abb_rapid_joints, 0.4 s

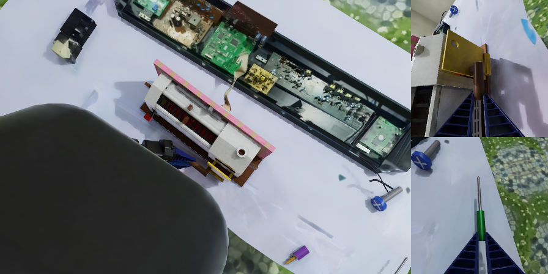R joints -17 -77 96 -73 75 37 94, 199 -573 58, 64 -15 -75, -20 -98 3, 12. L joints 3 37 -52 -92 -41 -8 95, 207 13 74, 40 -77 -49, -71 7 -70, 16. Camera 145 -71 989, 15 10 -98, 54 -84 0
T_ROB_R: MoveAbsJ [-17.3,-76.8,95.7,-72.7,75.1,36.8,93.7], vmax, fine, tool0;
T_ROB_R: g_MoveTo 11.6;
T_ROB_L: MoveAbsJ [3.4,36.8,-52.2,-91.9,-41.3,-8.3,95.1], vmax, fine, tool0;
T_ROB_L: g_MoveTo 15.9;

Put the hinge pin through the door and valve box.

T_ROB_R: MoveAbsJ [-40.4,-86.2,103.5,-90.3,52.2,11.1,51.5], vmax, fine, tool0;
T_ROB_R: g_MoveTo 0.0;
T_ROB_L: g_MoveTo 0.0;
